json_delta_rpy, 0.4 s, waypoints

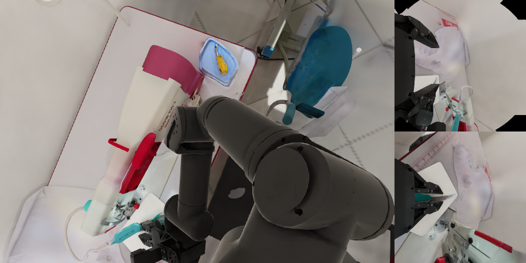R 282 164 24, 67 39 -63, 53 -84 4, 24. L 272 332 214, 80 -22 -56, -26 -96 0, 108. Camera 96 -239 816, 18 3 -98, -90 -40 -18

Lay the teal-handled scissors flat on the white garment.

{"right": {"position": {"x": -1.0, "y": -0.1, "z": -0.1}, "grip": 0.48}}
